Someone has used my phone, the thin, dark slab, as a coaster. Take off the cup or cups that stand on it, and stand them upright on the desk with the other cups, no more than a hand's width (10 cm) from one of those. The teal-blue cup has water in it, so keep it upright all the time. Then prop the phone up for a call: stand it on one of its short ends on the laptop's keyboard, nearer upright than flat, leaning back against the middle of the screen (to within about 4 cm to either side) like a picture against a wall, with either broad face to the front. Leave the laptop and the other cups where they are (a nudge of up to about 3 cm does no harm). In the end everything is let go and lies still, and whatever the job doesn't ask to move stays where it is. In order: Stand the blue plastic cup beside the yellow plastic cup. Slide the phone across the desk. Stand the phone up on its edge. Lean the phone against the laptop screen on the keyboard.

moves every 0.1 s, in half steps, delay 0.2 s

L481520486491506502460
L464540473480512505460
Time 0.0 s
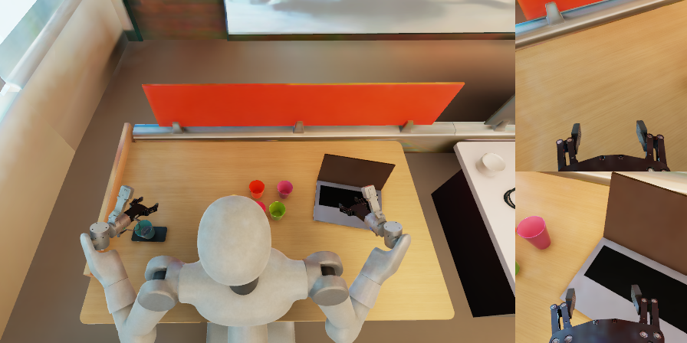C560 R599785371469558575592501538071e577769258 L387783374532558575592498462071e399764256

L467534478484510506469e444454493
L469534479484510504487e442446492
L459548468478514506500
L469534477482510505500
L470530481484510504500
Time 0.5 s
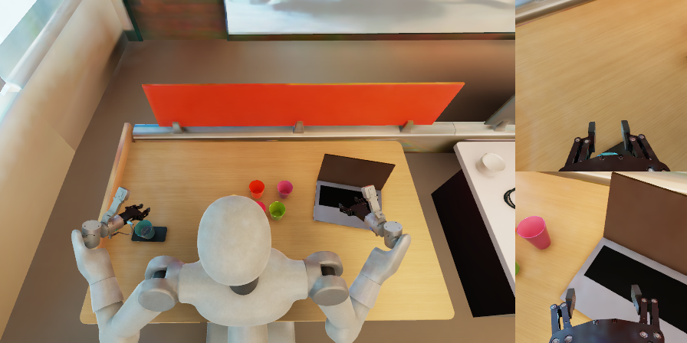C560 R599785371469558575592501538071e577769258 L380791369537568564589495454032e389756256

L469534477484512504500e452442509
L466532480484510504500e450436509
L480526482488506505500
L485518487491504504500
L485518487491506502500e476464510
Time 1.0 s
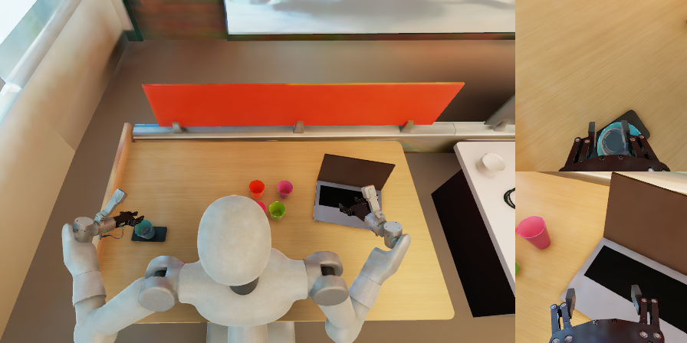C560 R599785371469558575592501538071e577769258 L373799364539576551585491448032e378744259

L482516489491506502500e472458511
L483518487493504504500
L490512491495504503500
L491510493e485472508
L491508495496502501500e483468510
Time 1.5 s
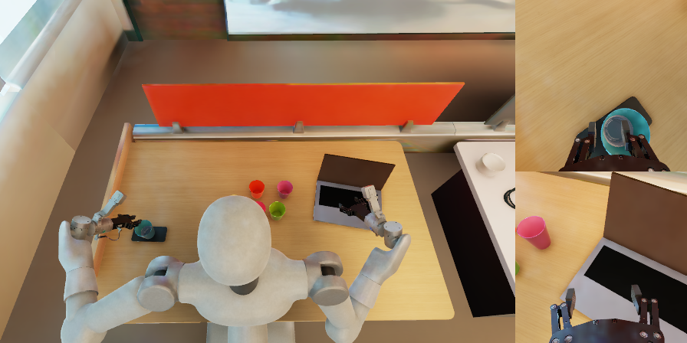C560 R599785371469558575592501538071e577769258 L369803361540580544583489445032e374738261

L490512491493504502500
L493508494495504503500
L495504496
L496502499
Le493484504
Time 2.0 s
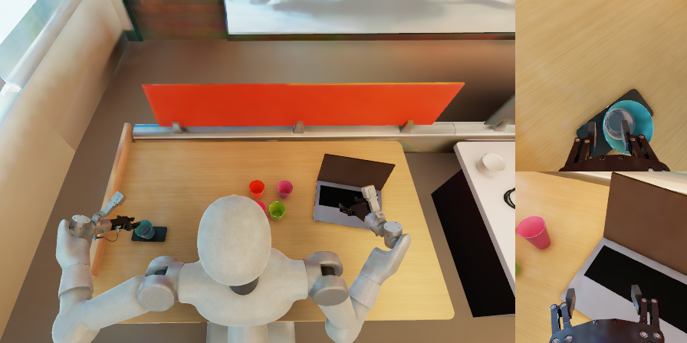C560 R599785371469558575592501538071e577769258 L368805360540582541582488443032e372733263

Le493484504
L497502495
hold
hold
hold
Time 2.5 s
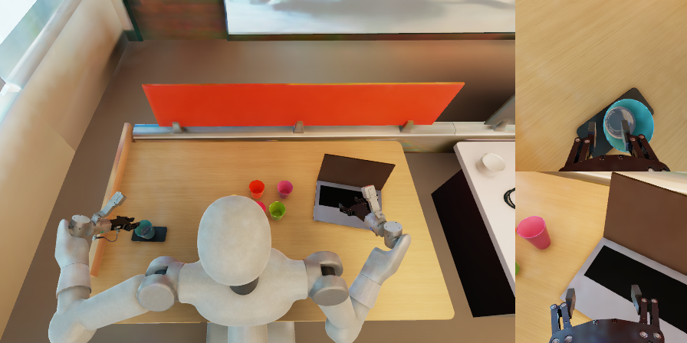C560 R599785371469558575592501538071e577769258 L367805360540582540581488443032e371731263

hold
L503516503
L505530505
L505530505
L501516504
L501512504e493490510
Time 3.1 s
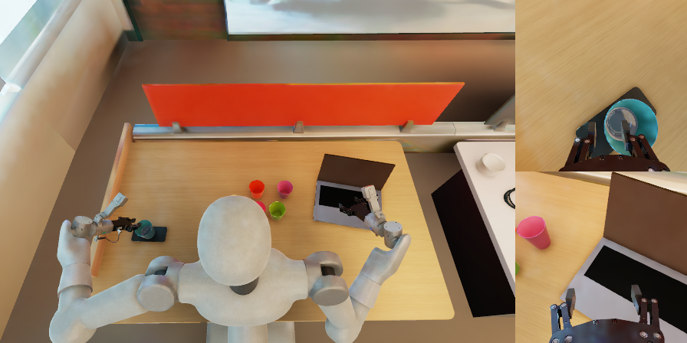C560 R599785371469558575592501538071e577769258 L368809360540582540581488443032e371732264

L501514504e493488510
L501518498
L500516500
L501510504
L501510504
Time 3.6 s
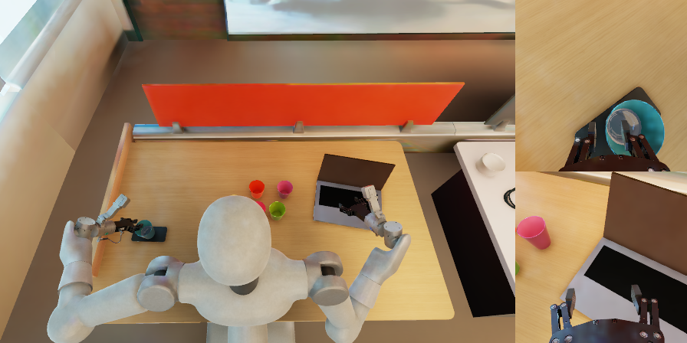C560 R599785371469558575592501538071e577769258 L368813360540582540581488443032e370731266

L501510502
L499510502
L500506500
hold
hold
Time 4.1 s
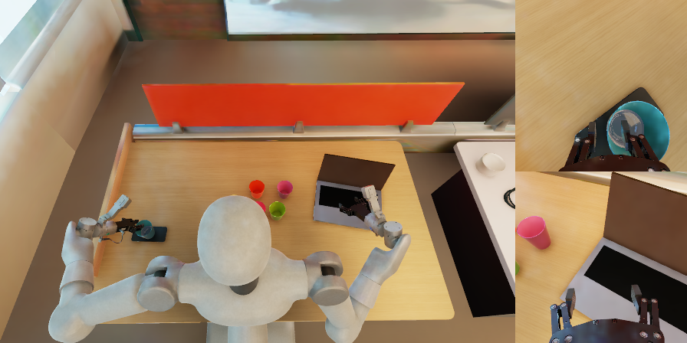C560 R599785371469558575592501538071e577769258 L368815361540582540581488443032e370732267

hold
L500502500498500499468
L500502500498500499468
L500500500500500500479
hold
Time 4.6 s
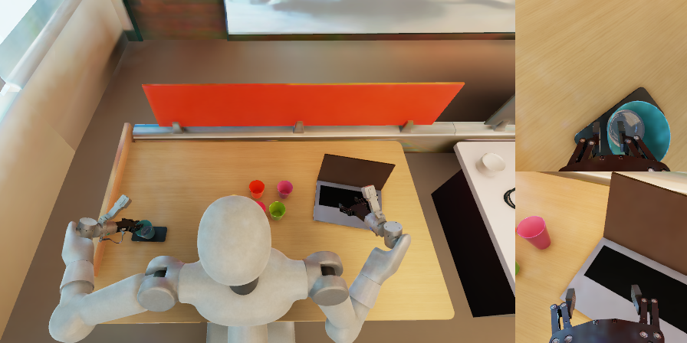C560 R599785371469558575592501538071e577769258 L368816361540582540581488443012e370732267

hold
hold
L499488502
L499476502
L500460500
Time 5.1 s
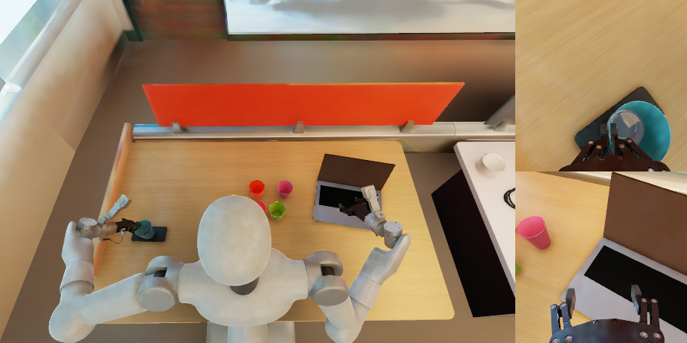C560 R599785371469558575592501538071e577769258 L368815361540582540581488443004e370732267

L502454499
L502470501
L500490500
hold
hold
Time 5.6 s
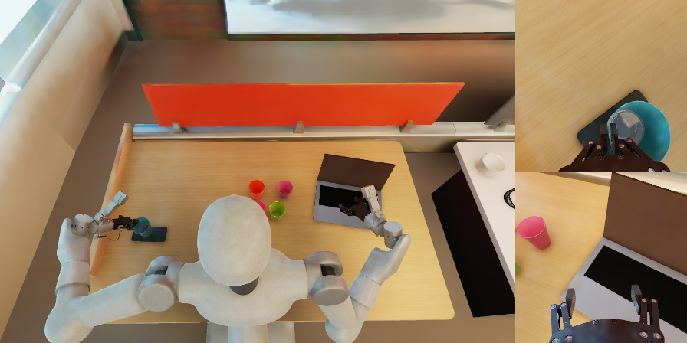C560 R599785371469558575592501538071e577769258 L368808361540582540581488443004e370729265

hold
L527498514500502500497
L553498527500504500497
L565496535501506498497
L563498536500506500497
L565496537500508500497
L563494536502508501497
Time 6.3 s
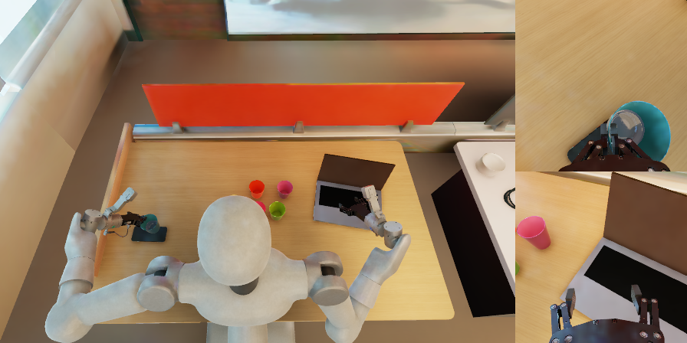C560 R599785371469558575592501538071e577769258 L378808366541582539580487441004e369730268

L560496538502506501497
L565496537502506501497
L564494539502506499497
L565496537501506498497
L566496539502506499497
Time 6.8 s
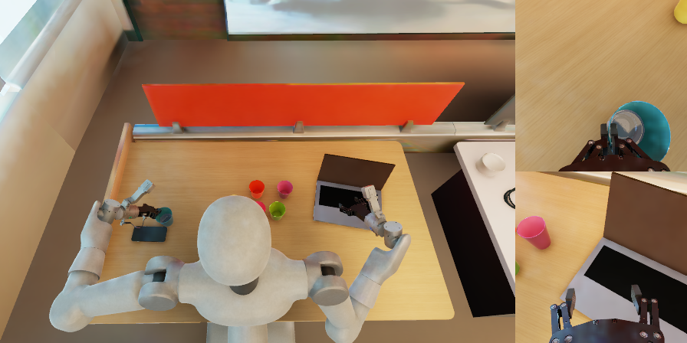C560 R599785371469558575592501538071e577769258 L393808374543583536577488437004e369732274

L566494539502506499497
L566494539502506501497
L567494542502506501497
L566494539502506499497
L566494537502506499497
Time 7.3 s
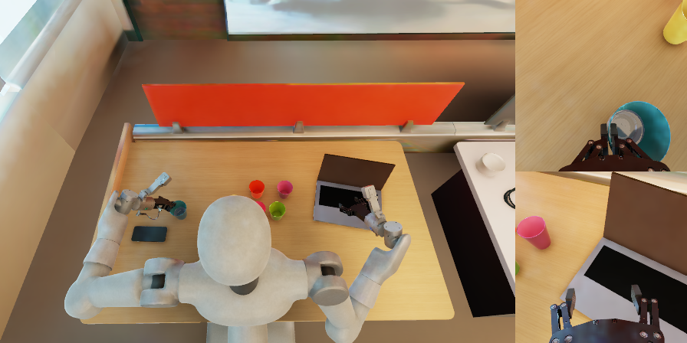C560 R599785371469558575592501538071e577769258 L409808383544583534574488434004e373740283

L568494538501506498497
L566494537501506498497
L564494539502506499497
L566496537502506499497
L566496537501506498497
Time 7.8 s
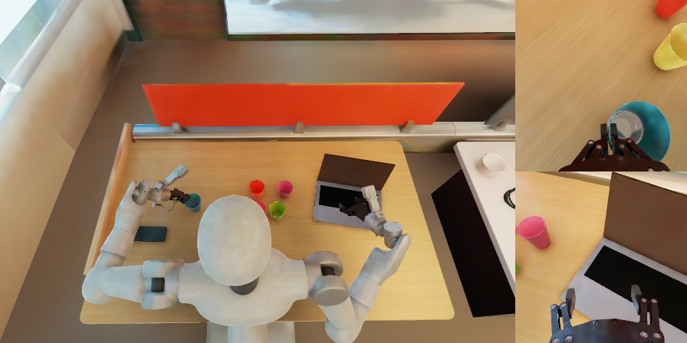C560 R599785371469558575592501538071e577769258 L424807391546583532570488430004e378748294

L565496537500506500497
L566496537500506500497
L567494535502506499497
L561506534502506499497
L552518529500506500497
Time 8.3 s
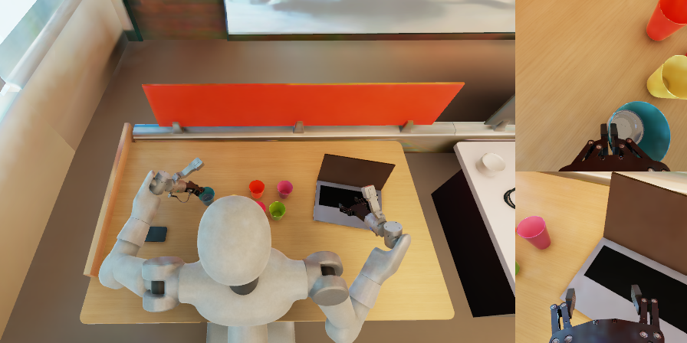C560 R599785371469558575592501538071e577769258 L440807400548583530567488427004e386752305

L543520524
L534514520
L520518512
L509522505
L503522503
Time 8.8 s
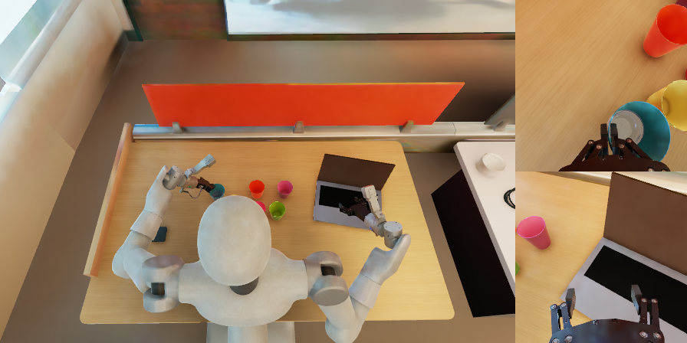C560 R599785371469558575592501538071e577769258 L451811406549582528564487425004e393755312

L502514499
L502510499
L502512501
L502514501
L504514501
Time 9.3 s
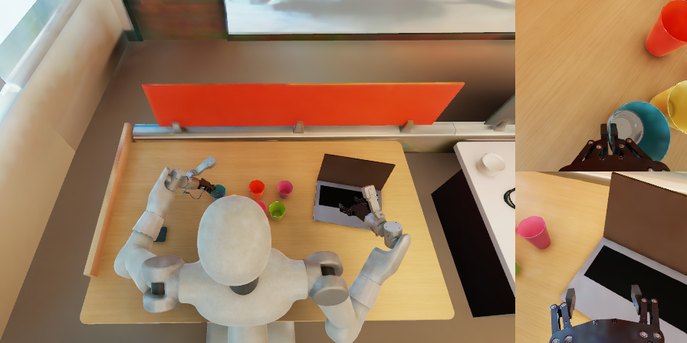C560 R599785371469558575592501538071e577769258 L451815406549582528564487425004e394756313

L504514501
L504512499
L502508499
L502504501
hold
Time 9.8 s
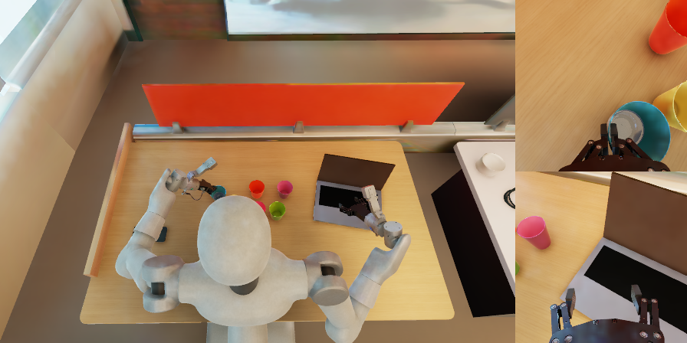C560 R599785371469558575592501538071e577769258 L451817406549582528565487425004e395757313

L504502501
L504500501
hold
hold
hold
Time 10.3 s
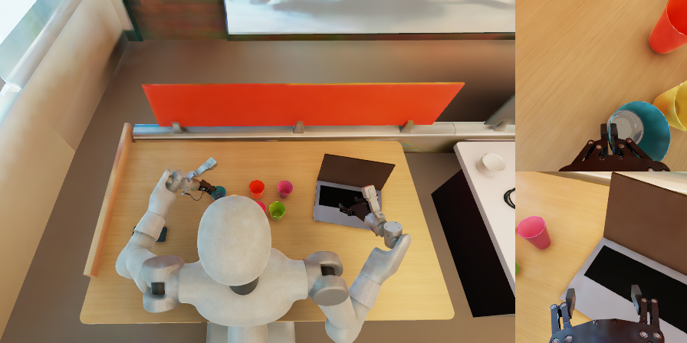C560 R599785371469558575592501538071e577769258 L451818406549582528564487425004e395757313

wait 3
L500498500500502500539
L500498500500502500539
L500494500500500500532
L499490498500500500513
L491448495
L480410490499502502500
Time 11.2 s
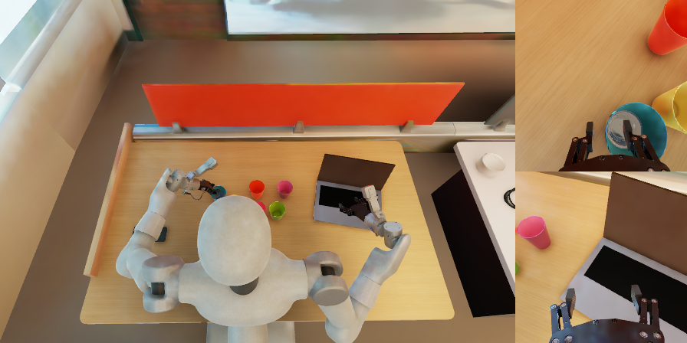C560 R599785371469558575592501538071e577769258 L452817406549582528564488424038e395756313

L458428486501506504500
L438472476500508508500
L428496467499510510500
L456498477500506506500
L457504476498506506500
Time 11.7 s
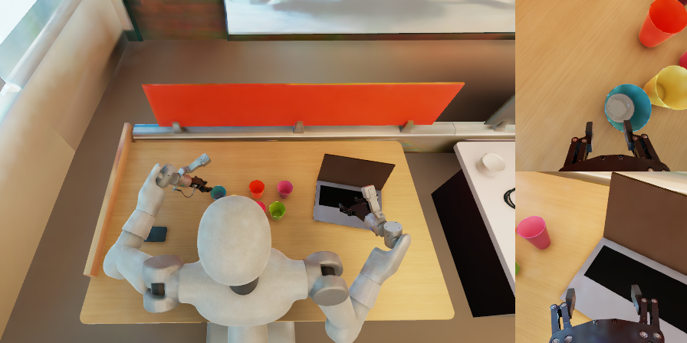C560 R599785371469558575592501538071e577769258 L443804402548584526561490421039e387750311

L445504468498508506500
L427504465497508510500
L455504477498506506500
L455504477498506506500
L443506467498510508500
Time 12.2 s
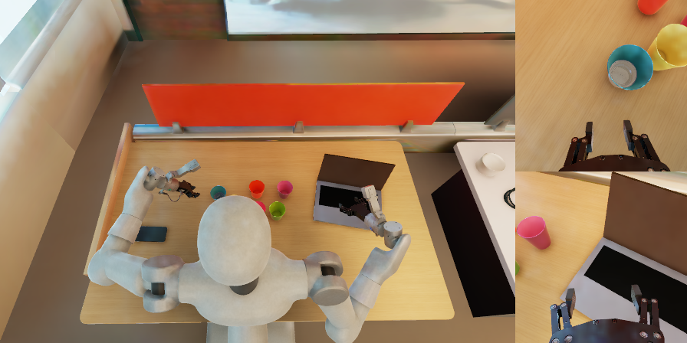C560 R599785371469558575592501538071e577769258 L430804396544587522556493417039e380744305

L429506464497510510500
L453504474498506506500e477466485
L453508474498506508500e478464488
L440508471497510510500
L431508466497510510500
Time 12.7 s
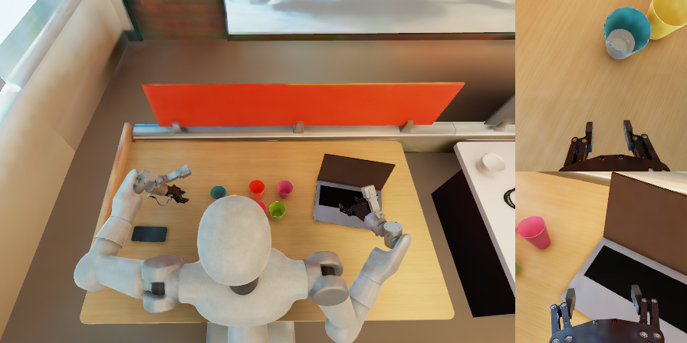C560 R599785371469558575592501538071e577769258 L418805389541589519550495414039e374738300

L452506478498506508500
L451510474498508508500
L443512467497512510500
L427516463496512513500
L455512475498508508500
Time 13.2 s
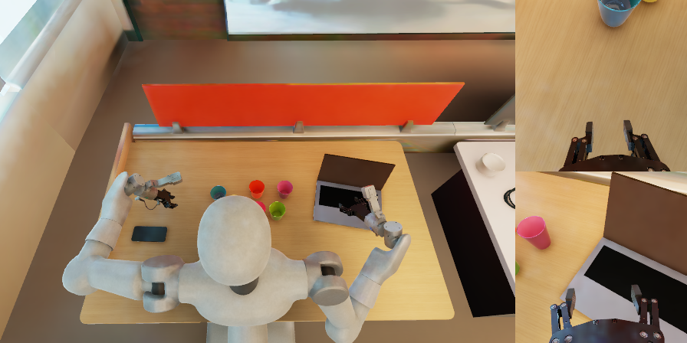C560 R599785371469558575592501538071e577769258 L405807383536592515542498409039e371732297

L455512475498508508500e490474493
L443516467497512510500e490472491
L428516467496512513500
L455512477497508510500
L456512477498508508500
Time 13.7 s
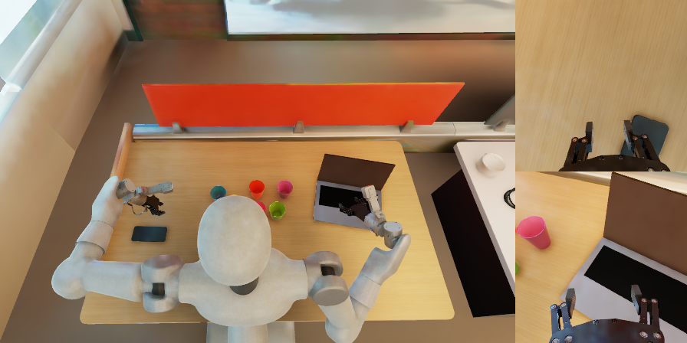C560 R599785371469558575592501538071e577769258 L391811376529595510533500405039e368727294

L442518469497514512500
L432524462496514515500
L458516474497508510500
L455516475498510508500
L442522469497514512500
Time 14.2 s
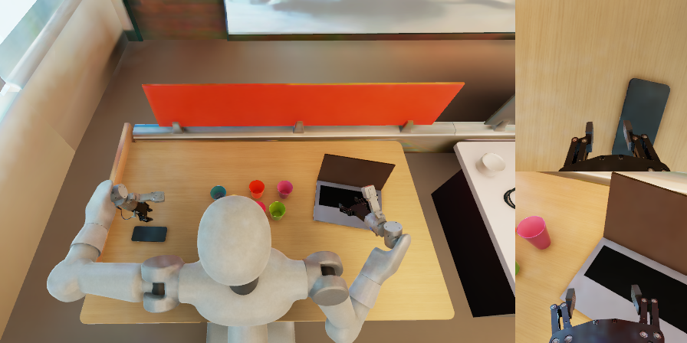C560 R599785371469558575592501538071e577769258 L378815370521598506522501403039e367724292

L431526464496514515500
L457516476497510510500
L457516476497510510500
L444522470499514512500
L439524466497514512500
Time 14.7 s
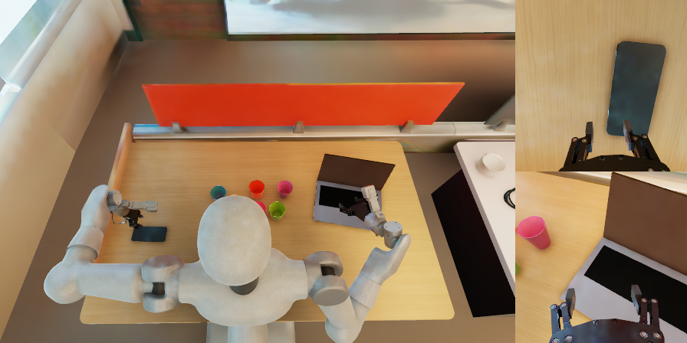C560 R599785371469558575592501538071e577769258 L366819364512599503511502401039e367723291

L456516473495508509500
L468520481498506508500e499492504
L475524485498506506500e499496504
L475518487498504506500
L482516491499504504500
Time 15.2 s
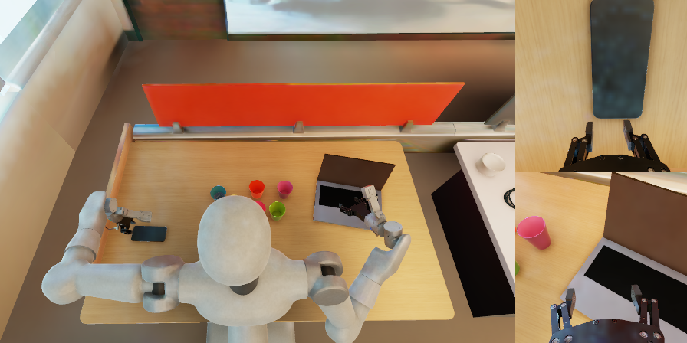C560 R599785371469558575592501538071e577769258 L355825359504600501501501400039e367722290

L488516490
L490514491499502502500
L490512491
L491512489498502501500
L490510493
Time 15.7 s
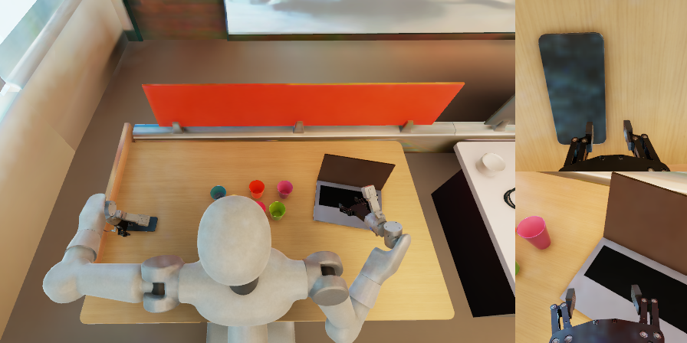C560 R599785371469558575592501538071e577769258 L352828357502600501498501400039e367723291

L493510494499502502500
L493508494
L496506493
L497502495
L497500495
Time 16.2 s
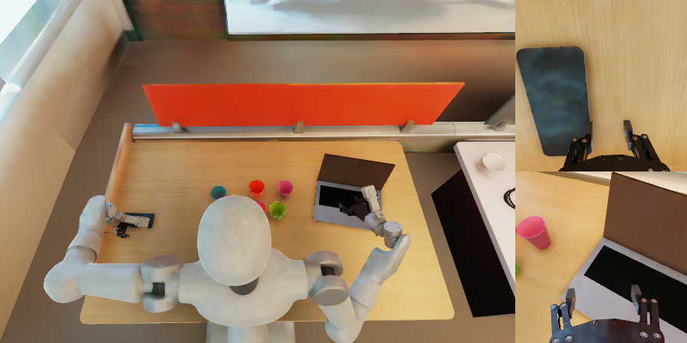C560 R599785371469558575592501538071e577769258 L350830357500600501497501400039e367724291

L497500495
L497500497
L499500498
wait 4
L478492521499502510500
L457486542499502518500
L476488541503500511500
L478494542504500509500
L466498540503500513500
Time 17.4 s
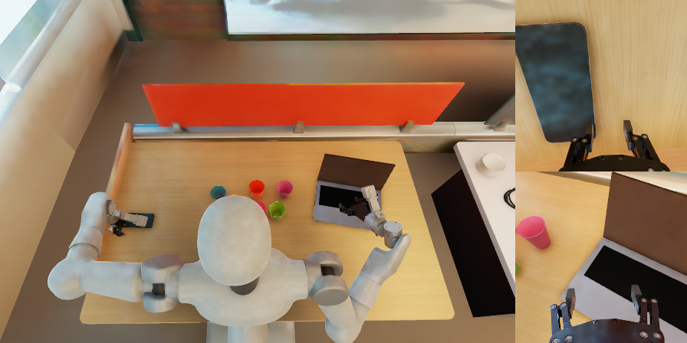C560 R599785371469558575592501538071e577769258 L344829360492600499496499400039e368726294

L474498542503500511500
L487498523500500506500
L490502520501500504500
L486506521501500504500
L487506523501500504500
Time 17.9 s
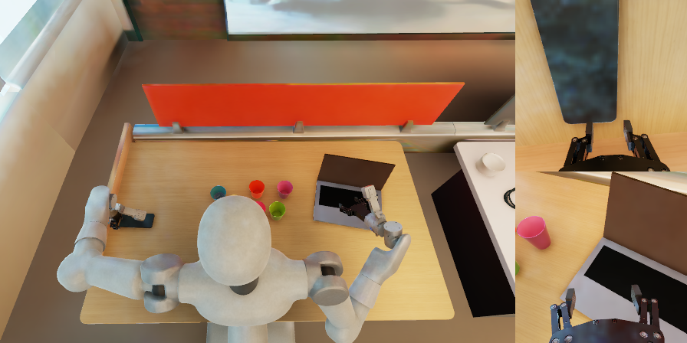C560 R599785371469558575592501538071e577769258 L338828367483599500496499400039e370729299

L492504521
L495502517501502502500
L494502515
L496504513501500502500
L496502513
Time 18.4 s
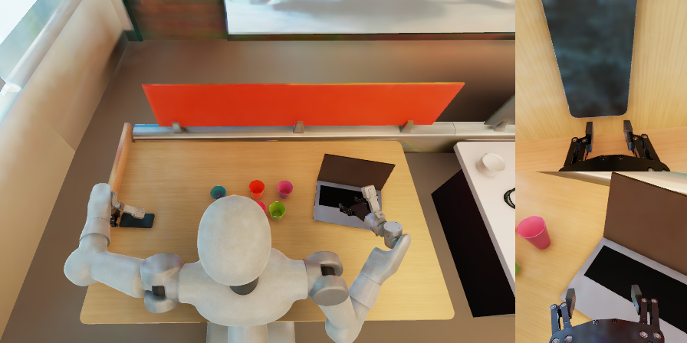C560 R599785371469558575592501538071e577769258 L334830370479598500496499400039e373732304

L496502513501500502500
L496502513
L501502511
L502500507
L503500505
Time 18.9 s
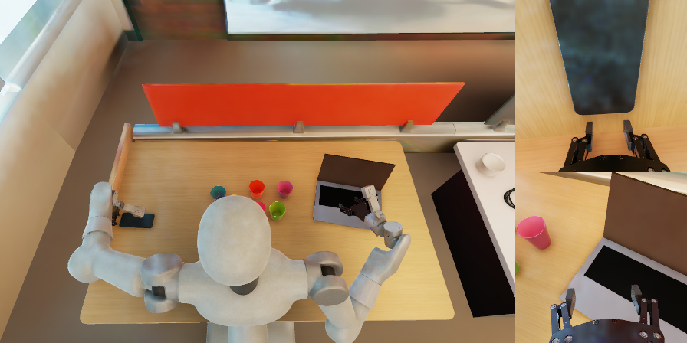C560 R599785371469558575592501538071e577769258 L332830372477597500496499400039e374733306

L503500505
L503500505
L503500505
L503500505
hold
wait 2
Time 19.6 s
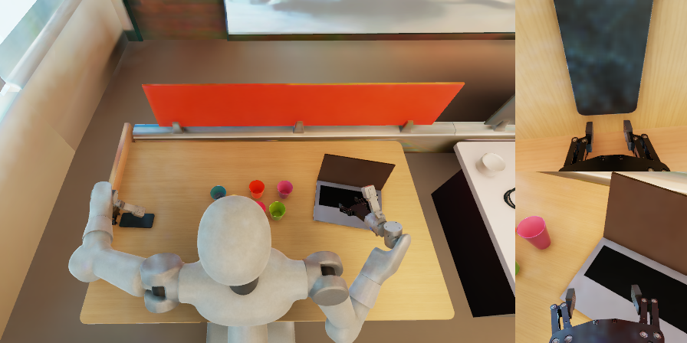C560 R599785371469558575592501538071e577769258 L333830373477597500496500400039e374733306

hold
L498504499
L498508499
L498510499501500502500
L498510499
L497510495
L497510497
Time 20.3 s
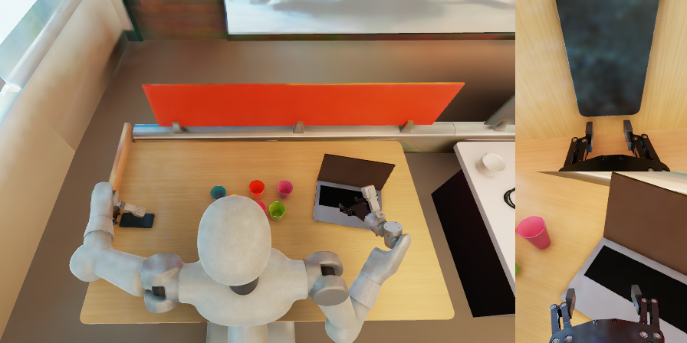C560 R599785371469558575592501538071e577769258 L332831373477597502496501400039e375734307

L499512498
L499512498
L499510498
L499510498
L500500500
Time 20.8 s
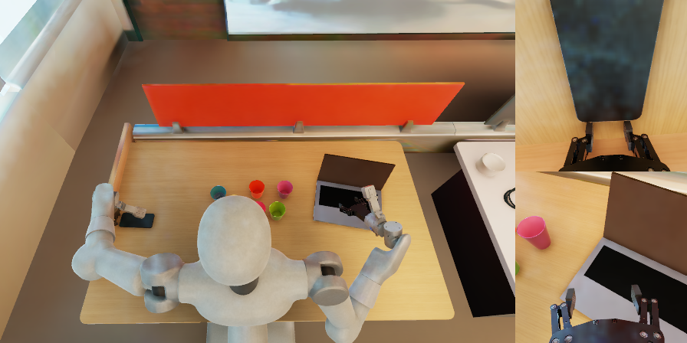C560 R599785371469558575592501538071e577769258 L332834373476597502496501400039e375735308

L500500500
hold
hold
hold
hold
